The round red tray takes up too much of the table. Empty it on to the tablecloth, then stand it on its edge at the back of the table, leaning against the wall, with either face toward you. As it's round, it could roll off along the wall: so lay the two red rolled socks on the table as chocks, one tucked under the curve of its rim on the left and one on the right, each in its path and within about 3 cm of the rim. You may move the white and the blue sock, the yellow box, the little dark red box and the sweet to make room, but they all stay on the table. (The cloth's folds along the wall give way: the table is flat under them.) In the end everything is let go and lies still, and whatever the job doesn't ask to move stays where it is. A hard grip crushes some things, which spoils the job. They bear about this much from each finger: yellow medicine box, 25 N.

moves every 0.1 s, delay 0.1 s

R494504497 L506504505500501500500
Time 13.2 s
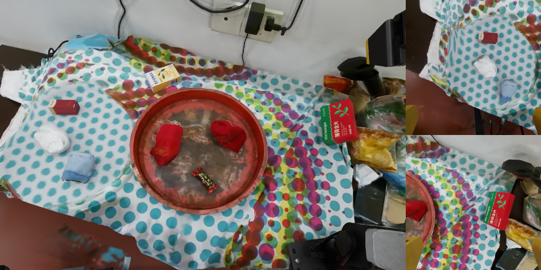C564 R581565321494588547599500513094 L408564300498589546599497510094

R487507494499499500500 L511508510500502500500
R474513488498497500500 L522516521499506500500
R466514483498496499500 L531522528499508500500
R456519477496493499491 L540530536498513500494
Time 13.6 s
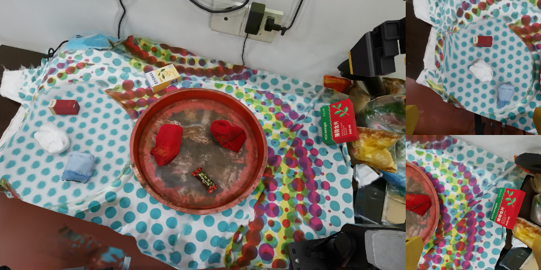C564 R575570319491590542598501519094 L413567304500588547600498504094

R451524475493492498491 L545535539497516500494
R449528474491491497489 L547537541496521500492
R449529474490490496493 L548538541496524501494
R449531475489489495489 L550538541497528501492
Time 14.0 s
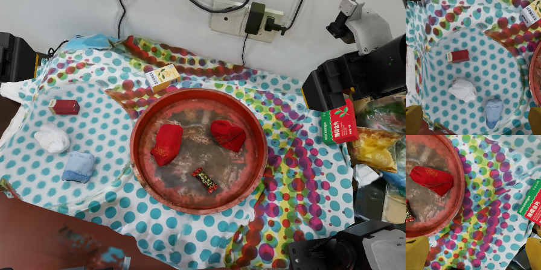C564 R556580309488595530593501536081 L428578319508589545599499484085

R448534477487488494491 L553536541498531501495
R448537477487488492488 L554533542499533500493
R448536477488487492492 L555527546502534499495
R448536477490488492491 L556525547503532499493
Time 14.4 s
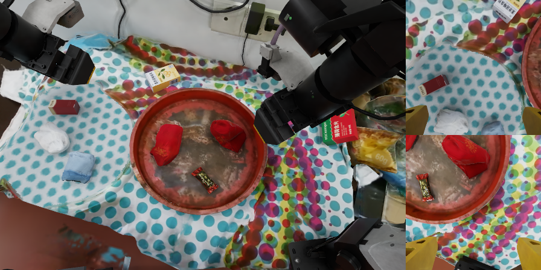C564 R538591300491599513584501554067 L443593333518592534589499455076

R448537477490489493494 L556526546503531499495
R449539478492491494493 L556528545503527498495
R450538478494493495495 L554530545503524498500
R459535482496497497500 L547528538503517497500
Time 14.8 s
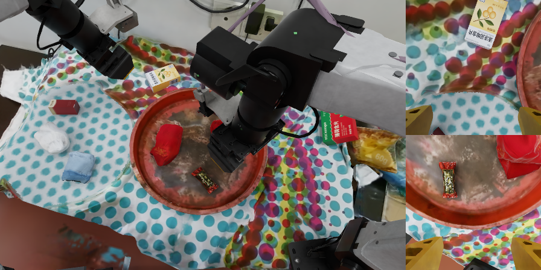C564 R521605292500600501574499567057 L460606348526593527572500431069

R467532486 L540526530503511497500
R481524493499503501500 L528519519502506497500
R493521494499503500500 L520512514503503497500
R499513496498503499500 L512504509502502497500
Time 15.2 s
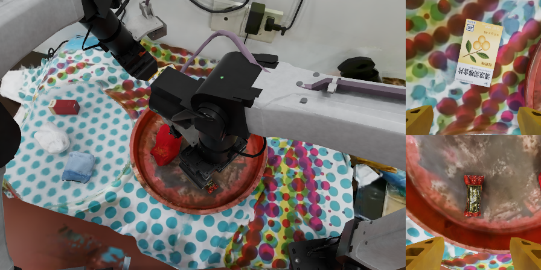C564 R511615289501600500572499570056 L470616356529593524565500424069

R499507497 L509499506502502497500
R498503497 L508498504501501497500
R498502497 L508498504501501497500
R498502497 L508498504501501497500
